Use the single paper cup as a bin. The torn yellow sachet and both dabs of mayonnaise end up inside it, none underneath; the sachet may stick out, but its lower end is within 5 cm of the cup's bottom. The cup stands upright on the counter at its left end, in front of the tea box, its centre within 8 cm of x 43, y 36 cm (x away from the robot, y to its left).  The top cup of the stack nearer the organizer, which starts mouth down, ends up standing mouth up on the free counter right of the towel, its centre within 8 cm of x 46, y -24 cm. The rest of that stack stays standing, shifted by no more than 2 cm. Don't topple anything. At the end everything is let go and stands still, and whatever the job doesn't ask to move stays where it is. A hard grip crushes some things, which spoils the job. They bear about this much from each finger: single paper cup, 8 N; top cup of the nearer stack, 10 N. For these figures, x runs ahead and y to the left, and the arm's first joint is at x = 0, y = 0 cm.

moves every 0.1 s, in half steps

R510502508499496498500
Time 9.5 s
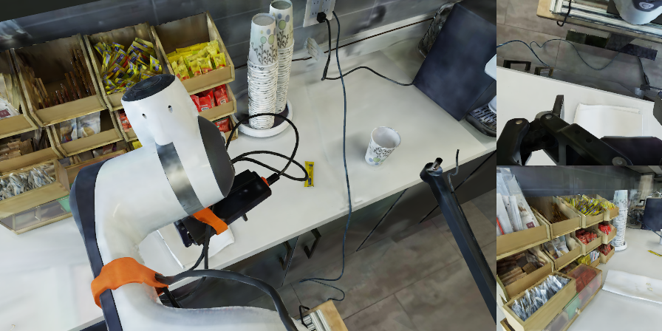C556 R490651311522597485419510442088e517584210

R521506516499490494500
R551512540496476486500
R578518561495466480500
R603528586494452474500
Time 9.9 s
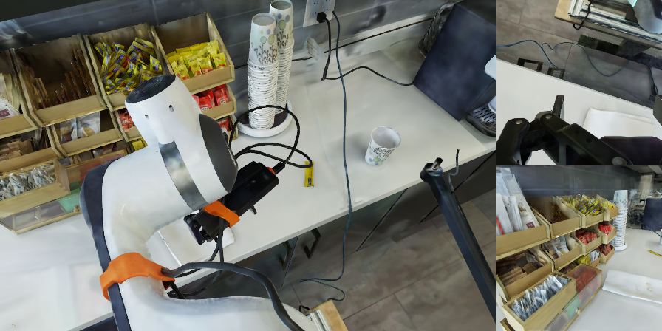C556 R496652314528595487425514436088e517583211

R620534602491444468500
R628536608490438467500
R630536612487436466500
R631536613486436464500
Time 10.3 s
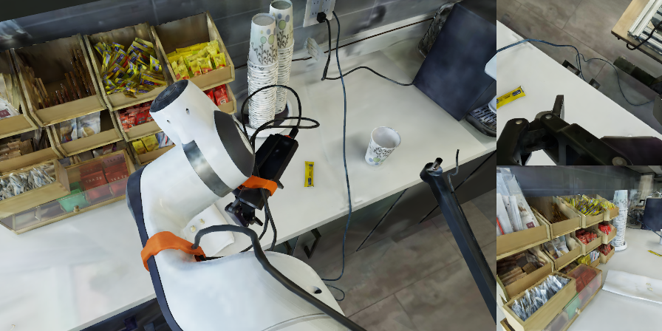C556 R517657331549587496453522415088e516579220

R633534612488436463500
R635536611488436463500
R636536610489436465500
R635536609487436466500
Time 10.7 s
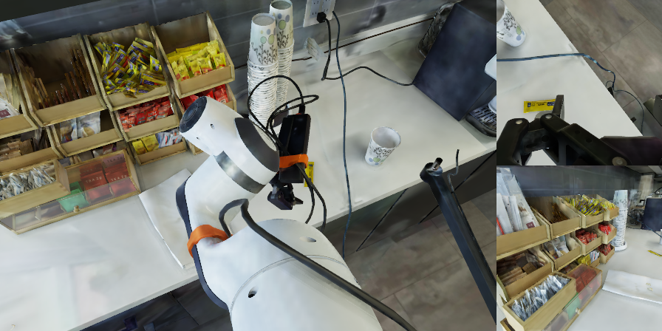C556 R537662348564576511487524404088e515576228

R635536609486434464500
R634536610486434464500
R632536611486436464500
R631538609486436464500
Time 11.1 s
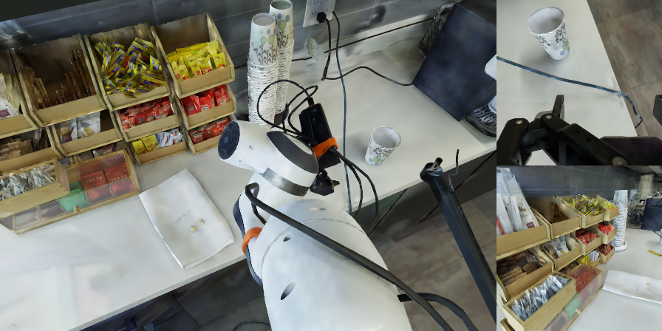C556 R557667363571564530524519405088e513574237

R634536614486436464500
R633536617487440466500
R632540619487442466500
R623548616491454473500
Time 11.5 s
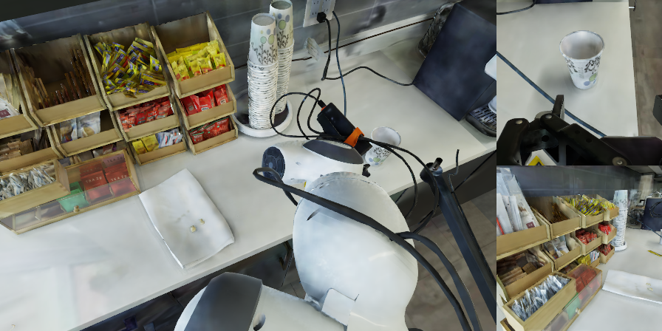C556 R576670377569553549554507416088e512573252

R612560613492464479500
R592566602493478488500
R575568593494488494500
R555558574496494498500
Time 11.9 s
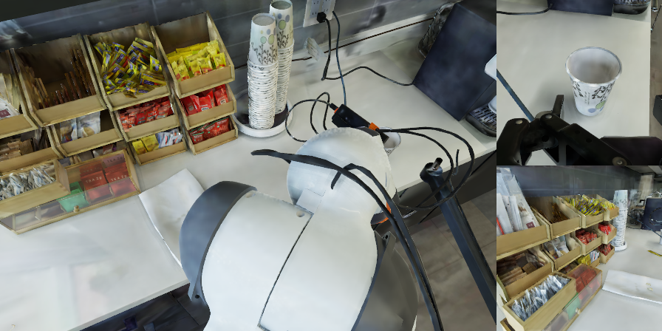C556 R589678388567549555564500423088e510576274

R541544557
R526526540
R515512526
R508502518501498506500
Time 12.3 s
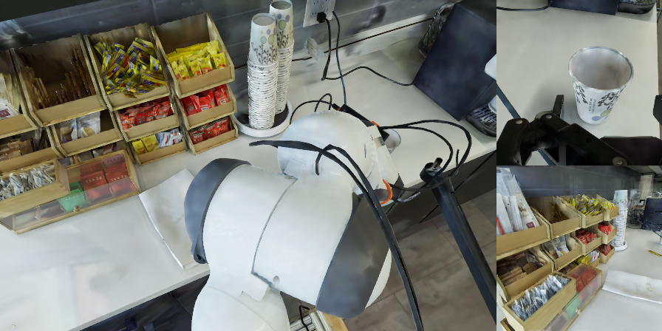C556 R592682392568549555564498423088e509580284

R505500513501498506500
R503498510
R503500510
R503500510
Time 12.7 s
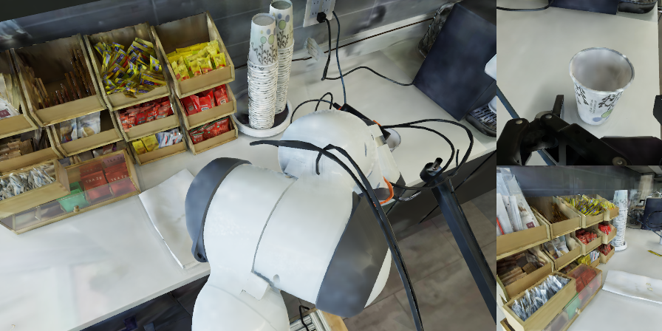C556 R593682393567549555564498423088e510580284

R503500510
R503500510
R502502508
R502502508
R502502508
R502502508
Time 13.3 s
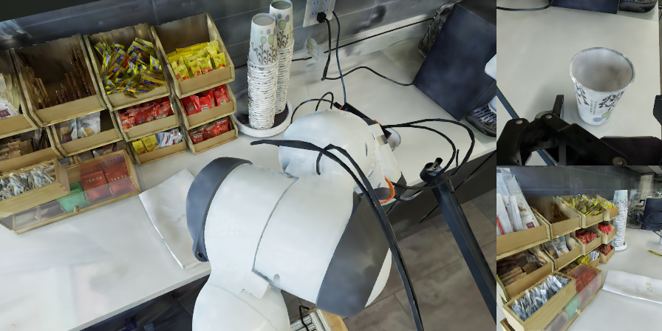C556 R593682393567550555564499423088e510580284

R502502508
R502500508
R501500506
R501500506
R501502506
R501502506
R501502506
R501500506
R501500506
R501500506
R500500504
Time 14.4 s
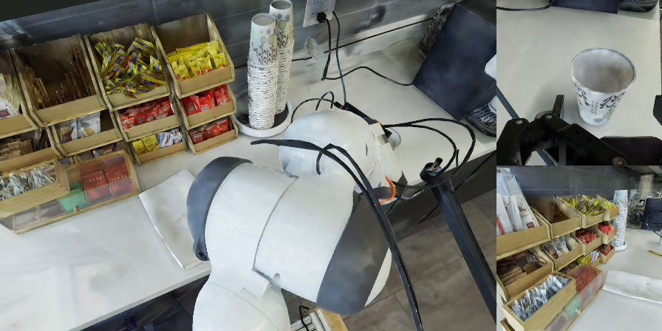C556 R593682393566550556564499424088e510580285

R500502504
R500502504
hold
hold
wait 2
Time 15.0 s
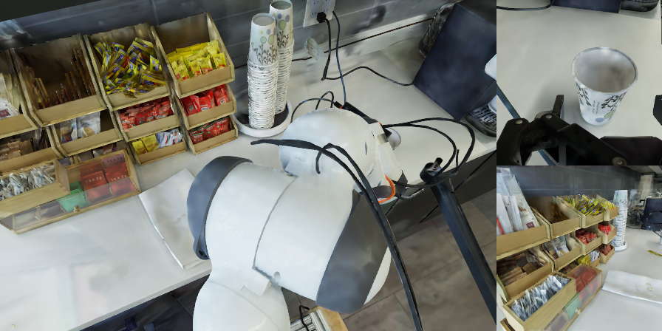C556 R593683394566550556565500424088e510581285

R507504505
R511510507
R522524515
R531538521
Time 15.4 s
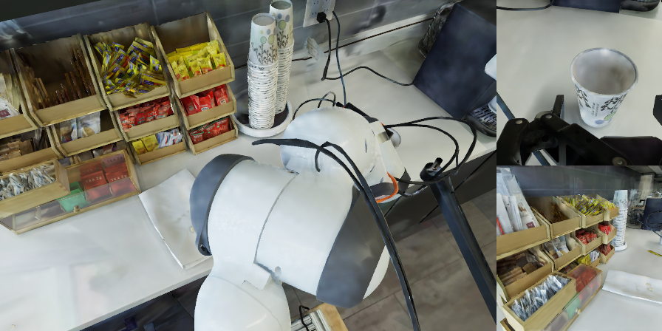C556 R595684395566550556565500424088e511582287

R543552530
R550560538
R551560544
R552556549
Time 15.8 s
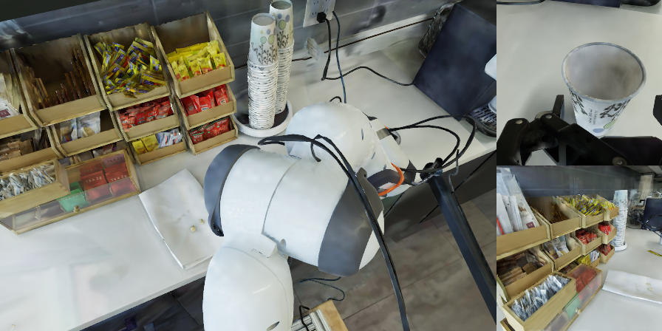C556 R601692398566550556564500424088e513587296

R546546547
R540538544
R530524536
R520512530
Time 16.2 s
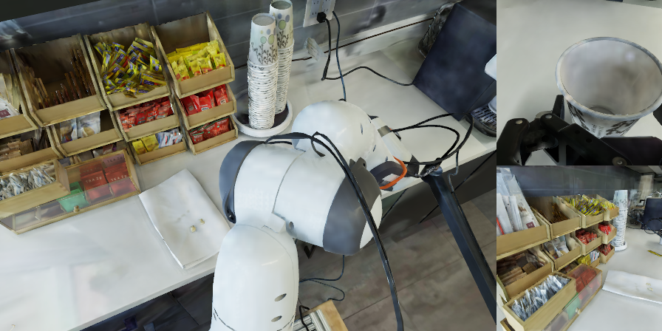C556 R607699403566551555564500423088e517594303

R510502522502498499492
R505496516502498499492
R502492511502498499494
R501490506
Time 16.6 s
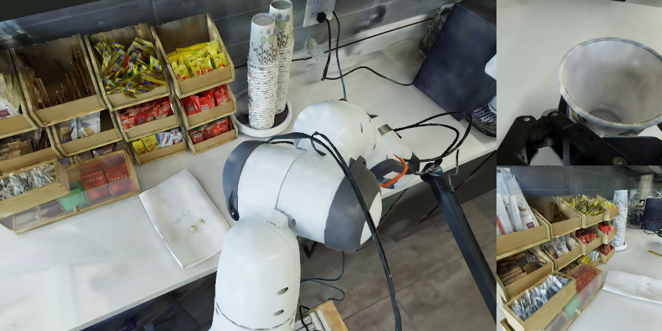C556 R608700404566550556565500424080e518596304

R500490504
R500492504
R499492505
R499492505
R499490505
R499490505
R499486505
R499482505
R498468504
